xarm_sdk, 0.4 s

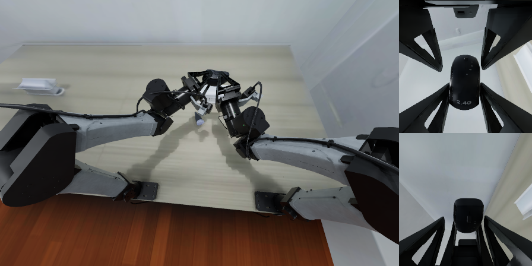R 379 -34 271, 91 34 23, 25 -1 -97, 71. L 394 9 270, 62 -77 14, 24 2 -97, 53. Camera 56 4 564, 39 7 -92, 8 -100 -4
right.set_servo_cartesian([378.8, -34.4, 271.4, -76.4, -5.4, -71.1])
right.set_gripper_position(618)
left.set_servo_cartesian([394.0, 9.3, 270.3, -81.8, 11.0, -139.5])
left.set_gripper_position(455)

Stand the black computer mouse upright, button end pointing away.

right.set_servo_cartesian([393.2, -31.0, 269.0, -77.5, -5.2, -70.3])
right.set_gripper_position(610)
left.set_gripper_position(407)
